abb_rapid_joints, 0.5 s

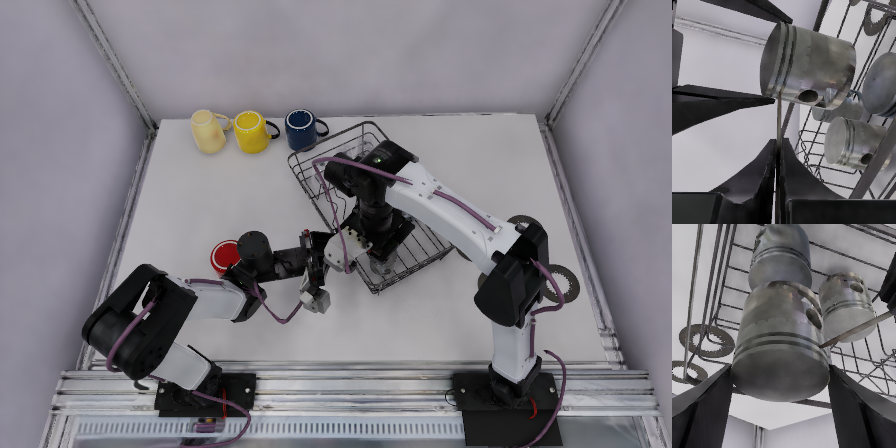R joints 47 111 112 -91 1 -93, 271 -64 189, 0 -1 -100, 64 77 0, 59. L joints -33 86 21 65 46 74, 259 14 180, 18 -98 -1, -28 -4 -96, 2. Camera -156 7 954, 51 3 -86, 0 -100 -3
T_ROB_R: MoveAbsJ [46.9,111.2,111.6,-90.9,0.9,-92.7], vmax, fine, tool0;
T_ROB_R: g_MoveTo 59.2;
T_ROB_L: MoveAbsJ [-33.3,86.5,21.1,64.6,46.2,74.4], vmax, fine, tool0;
T_ROB_L: g_MoveTo 1.6;

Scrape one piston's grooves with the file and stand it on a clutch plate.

T_ROB_R: MoveAbsJ [46.7,111.4,112.0,-91.2,0.5,-70.9], vmax, fine, tool0;
T_ROB_R: g_MoveTo 18.3;
T_ROB_L: MoveAbsJ [-35.1,86.4,21.3,64.3,46.2,73.6], vmax, fine, tool0;
T_ROB_L: g_MoveTo 0.0;
